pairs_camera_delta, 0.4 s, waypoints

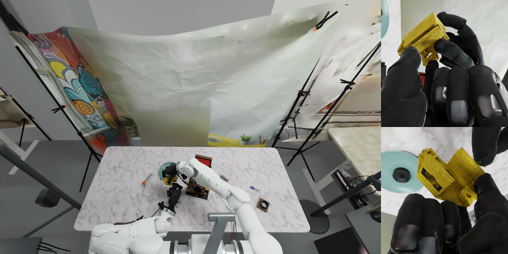R -155 360 1171, -50 86 7, 52 36 -77, 29, tips 17 -133 209, 29 -159 195, 12 -122 113, 25 -126 115, 25 -115 98. L -122 400 1150, -29 -27 92, 54 -84 -7, 23, tips -12 151 189, -1 171 193, -9 130 109, -4 127 98, 8 126 85. Camera 1320, 1 -69 -73

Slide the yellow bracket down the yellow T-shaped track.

R: position x=+78 y=-53 z=-73 rotation rx=+3.2 ry=+0.4 rz=+19.7 grip=-29 thumb thumb_x=+0 thumb_y=+0 thumb_z=+0 ring ring_x=+0 ring_y=+0 ring_z=+0 little little_x=+0 little_y=+0 little_z=+0 | L: position x=+128 y=+8 z=-46 rotation rx=-10.5 ry=+14.4 rz=+15.5 grip=+4 thumb thumb_x=+0 thumb_y=+0 thumb_z=+0 index index_x=+0 index_y=-1 index_z=+0
